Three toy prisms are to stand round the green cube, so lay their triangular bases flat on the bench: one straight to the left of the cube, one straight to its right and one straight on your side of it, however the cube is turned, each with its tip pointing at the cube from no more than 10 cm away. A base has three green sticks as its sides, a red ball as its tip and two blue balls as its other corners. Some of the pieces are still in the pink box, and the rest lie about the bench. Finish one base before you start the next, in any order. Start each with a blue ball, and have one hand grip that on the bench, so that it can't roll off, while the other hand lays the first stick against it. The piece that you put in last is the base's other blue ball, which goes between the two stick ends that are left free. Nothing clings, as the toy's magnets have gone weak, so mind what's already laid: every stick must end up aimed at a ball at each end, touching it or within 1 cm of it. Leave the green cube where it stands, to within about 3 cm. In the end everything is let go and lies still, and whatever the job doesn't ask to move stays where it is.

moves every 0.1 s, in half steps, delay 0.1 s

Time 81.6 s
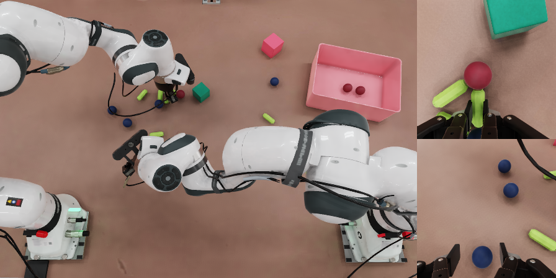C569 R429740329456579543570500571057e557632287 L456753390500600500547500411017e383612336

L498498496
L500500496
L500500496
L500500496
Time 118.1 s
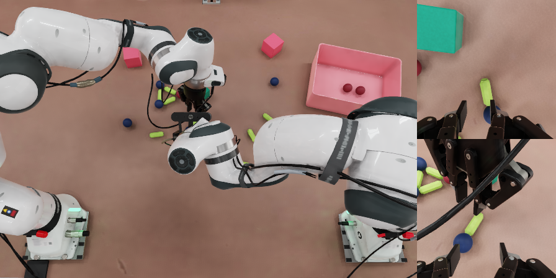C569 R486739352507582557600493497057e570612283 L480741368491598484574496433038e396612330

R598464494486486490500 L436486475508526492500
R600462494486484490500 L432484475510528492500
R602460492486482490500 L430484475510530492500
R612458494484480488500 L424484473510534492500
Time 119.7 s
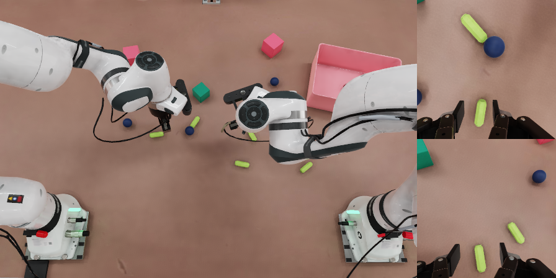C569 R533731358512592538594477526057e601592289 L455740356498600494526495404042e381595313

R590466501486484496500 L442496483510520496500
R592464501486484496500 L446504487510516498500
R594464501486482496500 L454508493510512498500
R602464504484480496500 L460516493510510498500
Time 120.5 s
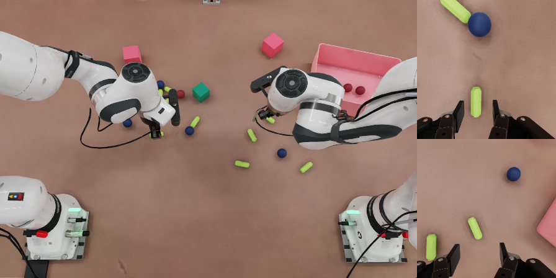C569 R556727364513595528588476541057e616587288 L448744352500600495515496401042e380593310

R586470501488484496500 L476498506508506500500
R588468501486484496500 L476498506508506502500
R590468501484482496500 L476498506508504502500
R598468504482480496500 L480494504508502502500
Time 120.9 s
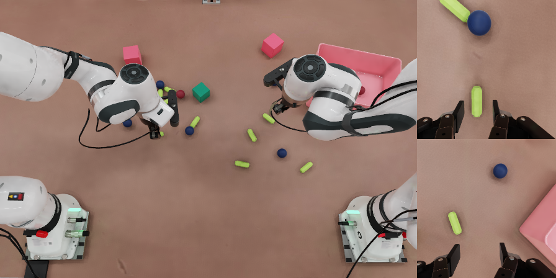C569 R567725368514596523584476549057e621586287 L447744352501600497513497401042e380593310

R580470501486484498500 L488494504
R582470503486484498500 L494494502
R584470501484482498500 L498496502
R592470507482480498500
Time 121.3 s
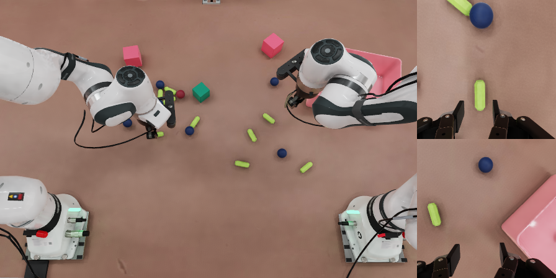C569 R578722373515597518580477556057e626586287 L445743353500600500512500401042e380592307

R574472503486484500500 L504502498
R574470509486484500500 L506504496
R576468513484482500500 L506504496
R584466519482480498500 L506504496
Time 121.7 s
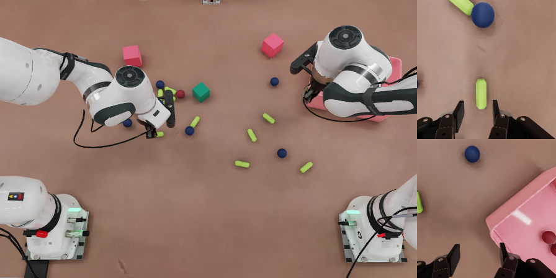C569 R590721377515598513575480563057e630586286 L444743353500600501512501401042e380591306

R568470513486484500500 L506504496
R568470515486482500500 L506504496
R570472517484482500500 L506504496
R580472523482480500500 L504504498
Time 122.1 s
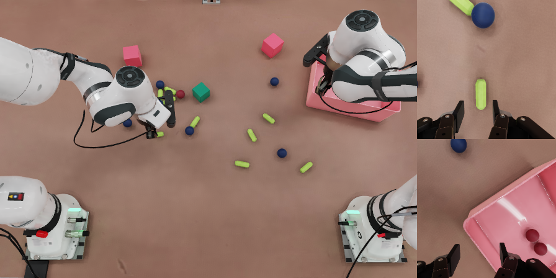C569 R600718381516598508570483569057e632586287 L445743353500600501513501401042e380591306

R566476519486484500500 L504504498
R568480525486484498500 L502504500
R570484527484482498500 L502504500
R581486535480480496500 L502504500
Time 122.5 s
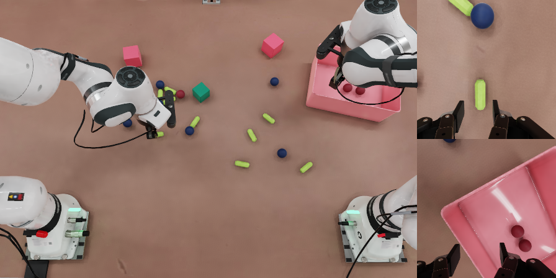C569 R610715386515599504565487575057e633586288 L445743353500600501513501401042e380591306

R566490529484484496500
R569502533484484496500
R571514533484484496500
R579522537480482496500 L502500504
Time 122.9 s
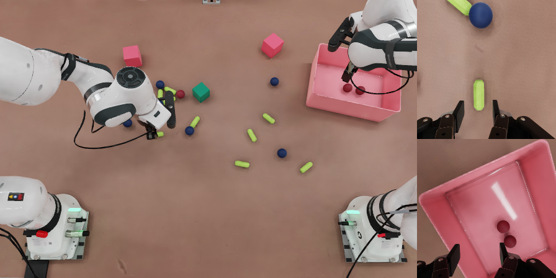C569 R620713392515599499559492580057e629587292 L445744352500600500513500401042e380591307

R566518529484484496500 L502498504
R556538525486486496500 L502498504
R546556517486488498500
R544572515486488498500
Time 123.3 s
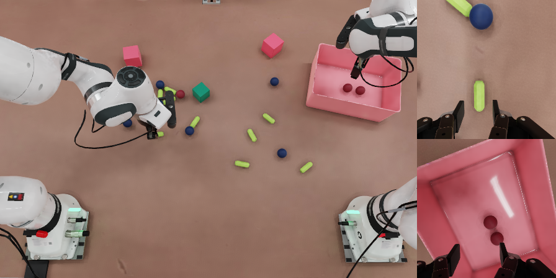C569 R629718397516598494554496584057e622589299 L445743352500600500513500401042e380592307

R538562515490490498500
R528562512494492498500
R514558508496494500500
R506552502496494502500
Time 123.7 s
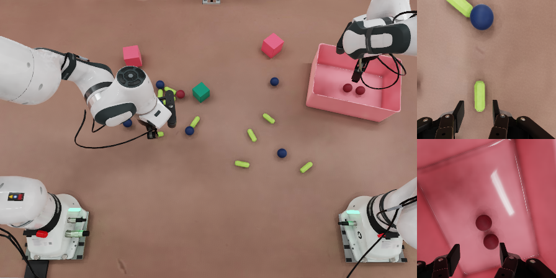C569 R634727399518598491552498586057e615594308 L445743353500600500513500401042e380592307

R504544500496496504500
R506536500496496504500
R504520500496496504500
R504516498498496504500
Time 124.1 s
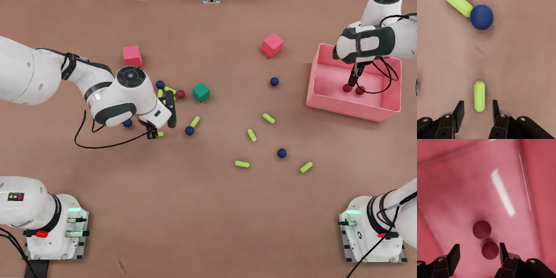C569 R634735400519598490551499586057e611597312 L445743353500600500513500401042e380592307

R500514498498496504500
R500516496498496504500
R500518494498496504500
R502518494498496504500
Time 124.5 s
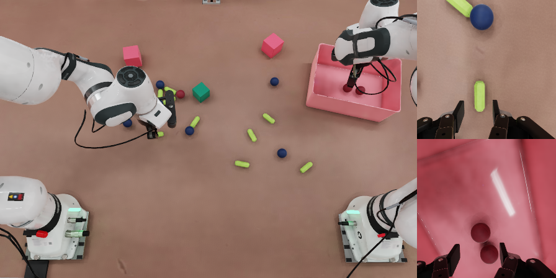C569 R634737400519598490551498586057e610598314 L445743353500600500513500401042e380592307

R502518494498496504500
R502512494498496506500
R500506494498496506500
R500500494498496506500
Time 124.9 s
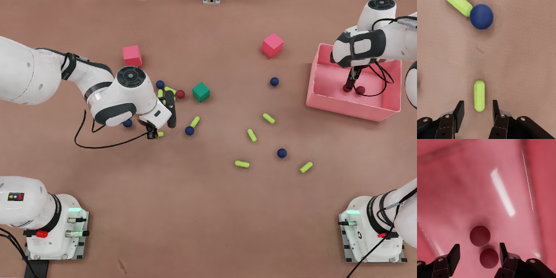C569 R635740400519598490551498586057e609599316 L445743353500600500513500401042e380592307

R500498494498496506500
R500498494498496506500
R500498494498496504500
R500496496
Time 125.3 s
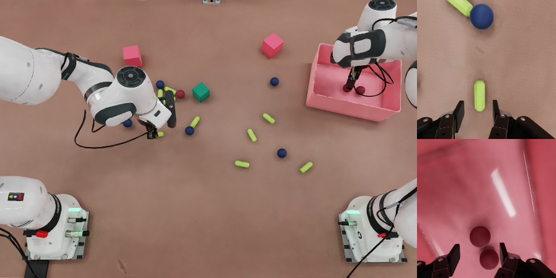C569 R635740400519598490550499586057e609600316 L445743353500600500513500401042e380592307

R498494496
R496494496
R496494496
R496494496
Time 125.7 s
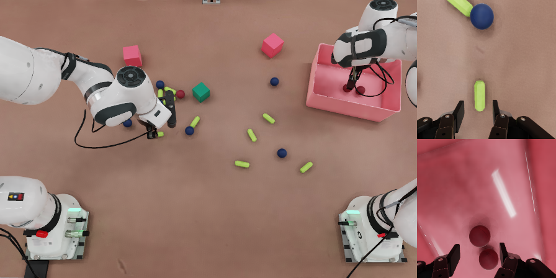C569 R635740400518598490549500587057e610600316 L445743353500600500513500401042e380592307

R496494496
R498494496
R498496494
R500498494
R500500492
R500502492
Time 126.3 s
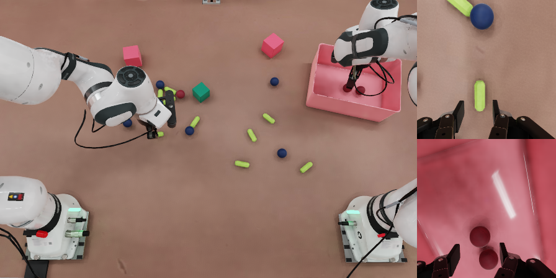C569 R635740400518598490549500587057e610599316 L445743353500600500513500401042e380592307

R500502494
R500500496
hold
hold
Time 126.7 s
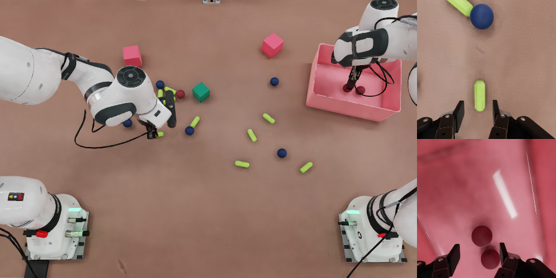C569 R634740399517598490549500587057e610599316 L445743353500600500513500401042e380592307

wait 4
R504514500
R504528500
R504540502
R506548506
R506550510
R508550514
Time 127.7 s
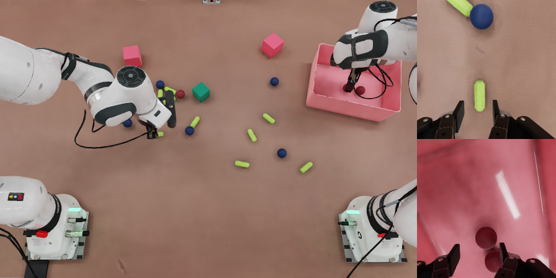C569 R634742398517598489549502587057e611599316 L445743353500600500513500401042e380592307

R506548514
R506542516
R506538516
R506534518
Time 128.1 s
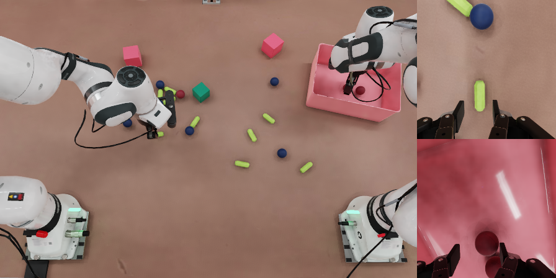C569 R634746397517598489549501587057e610601318 L445743353500600500513500401042e380592307

R506528518
R506524518
R506522518
R506522518
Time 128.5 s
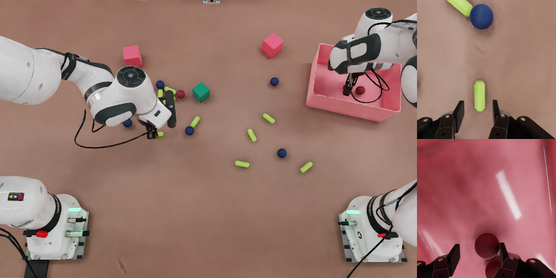C569 R634747397517598489549501587057e609602319 L445743353500600500513500401042e380592307

R506522518
R506520516
R506514514500500500460
R502508510500500500460
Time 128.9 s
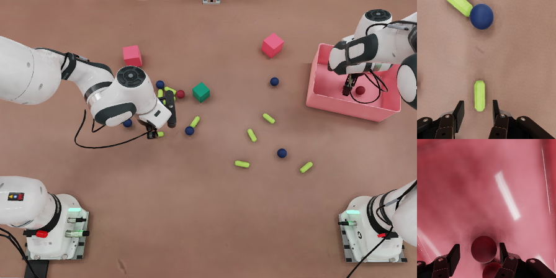C569 R635750398517598490549501587057e608603321 L445743353500600500513500401042e380592307

R500502506500500500460
R500496502500502500460
R498494498500502500464
R498496496500502500464
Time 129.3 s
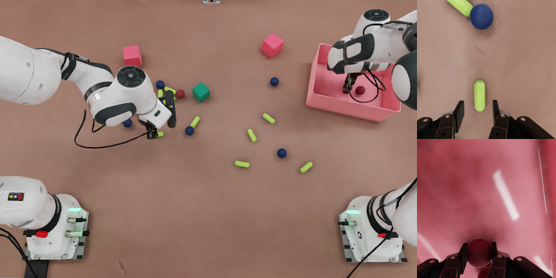C569 R635751400518598490549500587035e608605322 L445743353500600500513500401042e380592307

R498496496500502500464
R498496496
R498496496
R498496496
R498496496
R498478496
R498460496
R496422496
R496388494
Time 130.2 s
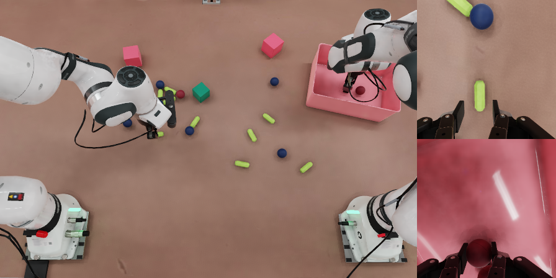C569 R635749400517598490550500587035e608603321 L445743353500600500513500401042e380592307

R486356490500502500490
R474338486502506500490
R450340481504512500490
R430350477506518500490
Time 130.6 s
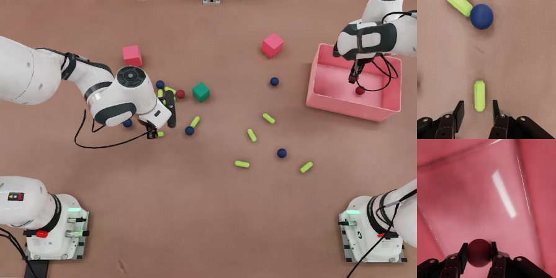C569 R633731401516598489553500585035e614596312 L445743353500600500513500401042e380592307

R416392475506522500490
R412432475506524498490
R414462477506526496490
R442484483504518492490
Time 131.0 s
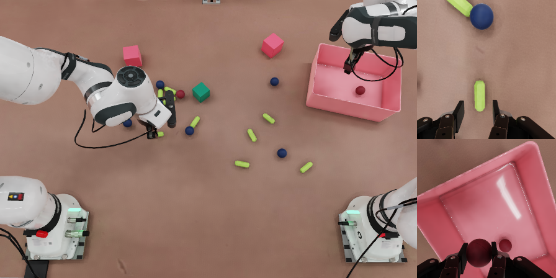C569 R619714398512599491563500578035e620590300 L445743353500600500513500401042e380592307

R440498483504518492490
R436506483504520494490
R424510481506524494490
R438510483504520496490
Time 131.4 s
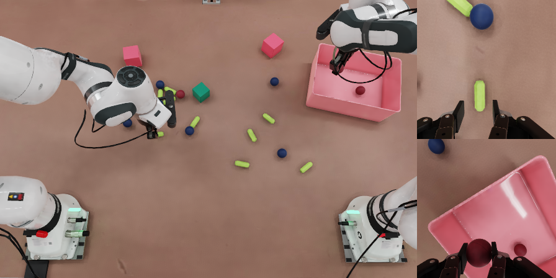C569 R608714396512599491571497570035e619590299 L445743353500600500513500401042e380592307

R432512485506520498490
R426514487506522498490
R414518487506526500490
R428518491506522500490
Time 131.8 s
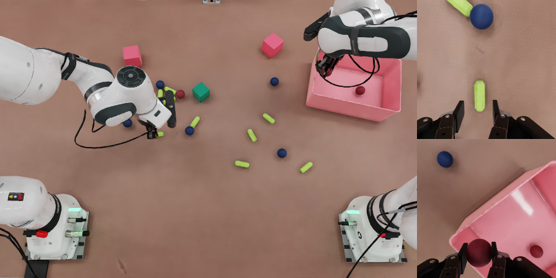C569 R598714394512599492579496561035e617590298 L445743353500600500513500401042e380592307

R426522493506522500490
R422524495506524500490
R412526495506528500490
R428522499506522498490
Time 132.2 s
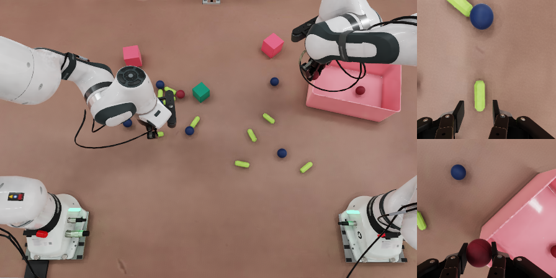C569 R586716391510599492586495551035e615590298 L445743353500600500513500401042e380592307

R424522501506522498490
R418522501506524498490
R408524501506528498490
R424520503506522498490
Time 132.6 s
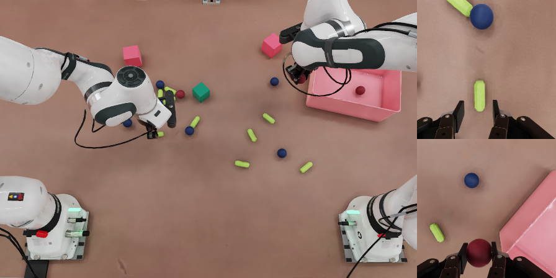C569 R575718389509599493591495540035e611591299 L445743353500600500513500401042e380592307

R422522503506522498490
R418524503506524498490
R408524501506528500490
R424522505506520500490
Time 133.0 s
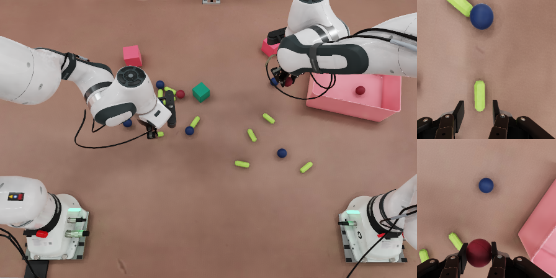C569 R564720387508600494596494528035e606593299 L445743353500600500513500401042e380592307

R420524503506522500490
R416524503506524500490
R406524501506528500490
R424522503504522498490
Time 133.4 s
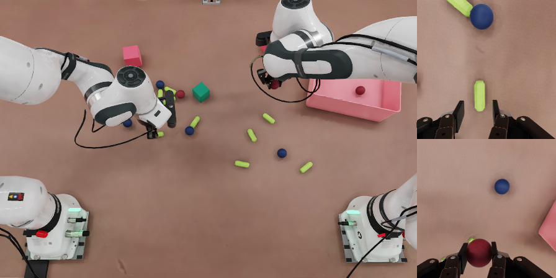C569 R552721386506600495598495517035e602595300 L445743353500600500513500401042e380592307

R420524503504522498490
R416526501504524500490
R406526499506528500490
R422522501506522500490
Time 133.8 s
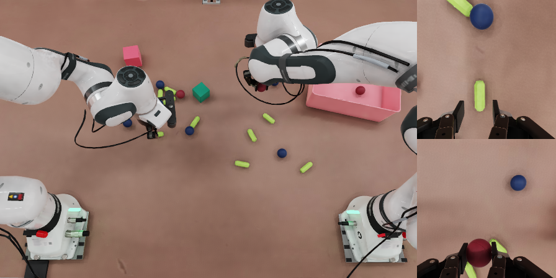C569 R541723384505600495600496504035e596597301 L445743353500600500513500401042e380592307

R418524501506522500490
R414526501504524500490
R404526499504528500490
R422524501504522500490
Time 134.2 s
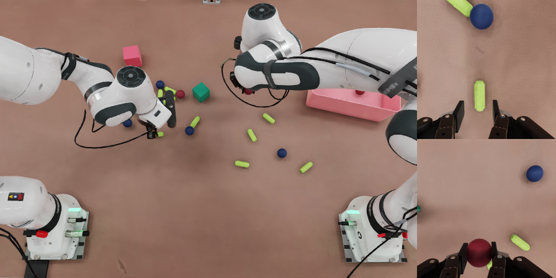C569 R529725383503600496600496492035e591600301 L445743353500600500513500401042e380592307

R418526499504522498490
R414526499504524500490
R404526497504528500490
R422524499504520500490
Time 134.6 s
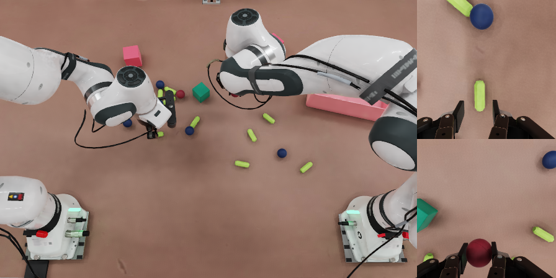C569 R518727381502600497598498480035e585604302 L445743353500600500513500401042e380592307

R420530497504522498490
R418534495502524500490
R408538493502526500490
R426534495502520498490
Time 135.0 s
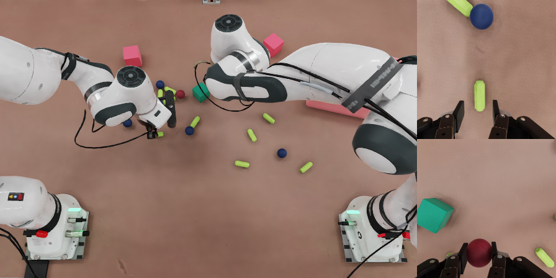C569 R506729380500600499595499468035e580608302 L445743353500600500513500401042e380592307

R426544495502520498490
R426554495502520498490
R436552495502518498490
R446560497502514498490
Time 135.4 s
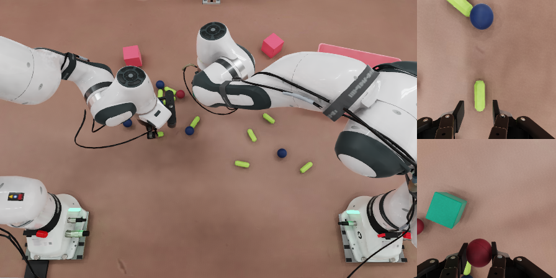C569 R496733378499600499591500458035e574614303 L445743353500600500513500401042e380592307

R456564497502510498490
R468554500502506500490
R474552502
R480548502
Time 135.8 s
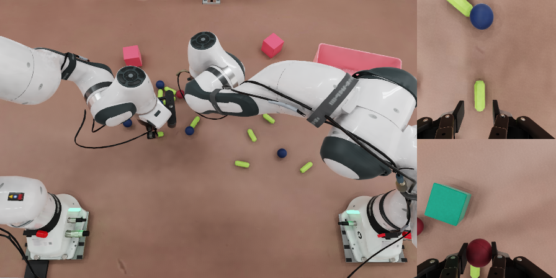C569 R491741377500600499589500454035e569620303 L445743353500600500513500401042e380592307

R484540502
R486538500
R486534500
R486530500
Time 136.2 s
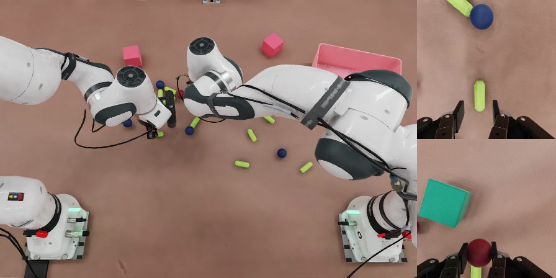C569 R490745377500600499589500454035e568622304 L445743353500600500513500401042e380592307

R486530498
R486530498
R486530498
R486528498
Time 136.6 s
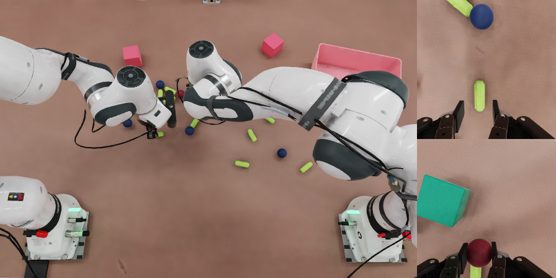C569 R490747376500600499589500454035e567624304 L445743353500600500513500401042e380592307

R486526498
R486524500
R488520500
R488518502
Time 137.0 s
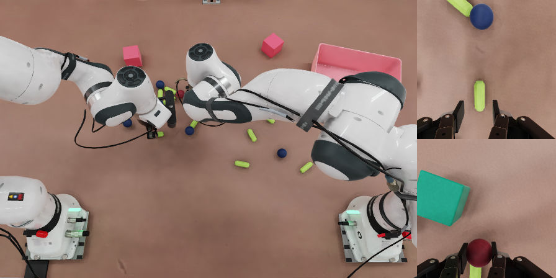C569 R489749375500600499589500454035e567624304 L445743353500600500513500401042e380592307

R490516502
R490514502
R490514502
R490514502
R492510502
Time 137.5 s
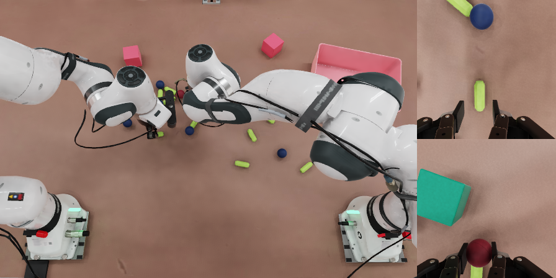C569 R489750375500600500589500453035e566625304 L445743353500600500513500401042e380592307

R496506502
hold
hold
R502496500
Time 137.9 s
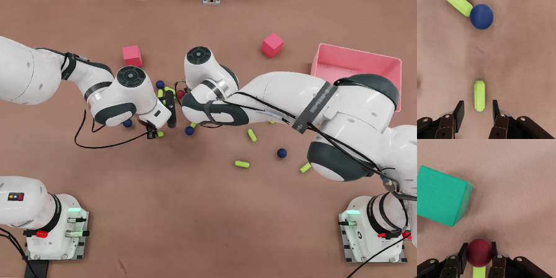C569 R488752376500600500588501453035e565627304 L445743353500600500513500401042e380592307

R504496500
R504496500
R504496500
R504496500
R504496498
R504498498
R502498496
R502498496
R502498496
R504498498
R504498498
R504498498
R504498498
R504498496
R504498496
R502498498
L500514500
L498528502
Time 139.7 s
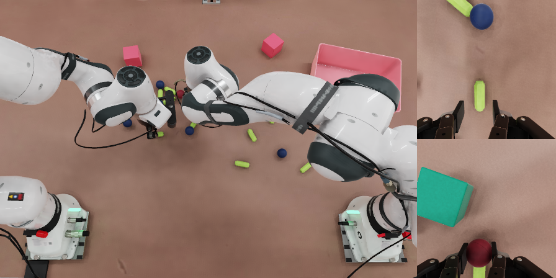C569 R488751376500600501588501453035e565626304 L445743353500600500513500401042e380592308

R500504498 L498540502
R500510498 L500550500
R500514498 L508552498
R498516500 L514550498
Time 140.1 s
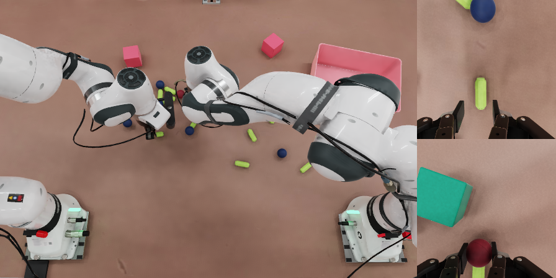C569 R488751376500600500588500453035e565626304 L443746353498600500513500401042e380593310

R496514500 L516542500
R494512502 L516536504
R492510502 L514530504
R492510502 L512528504
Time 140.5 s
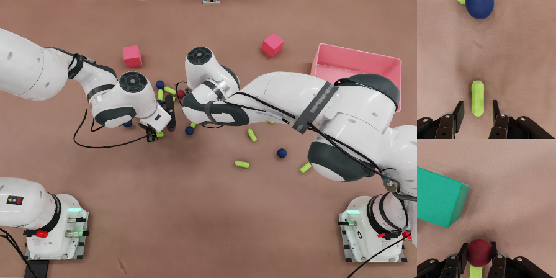C569 R489752375500600500588500453035e565626304 L443751352498600499513499401042e381595314

R492510504500500500522 L512522504
R492510504500500500522 L512520504
R492510504500500500522 L512516504
R494508506500500500517 L512516504
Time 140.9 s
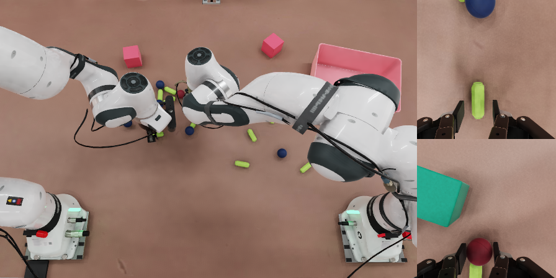C569 R489752375500600500588500453047e565626304 L443752352498600499513499401042e381596315

R492506506 L512516502
R492504508 L512516502
R494502506 L510514500
R498500506 L508510500
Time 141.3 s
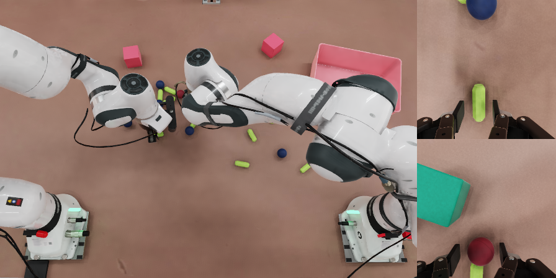C569 R488753375500600500589500453057e565627304 L444753353499600500513500401042e382596316

L504506500
hold
hold
L498496502
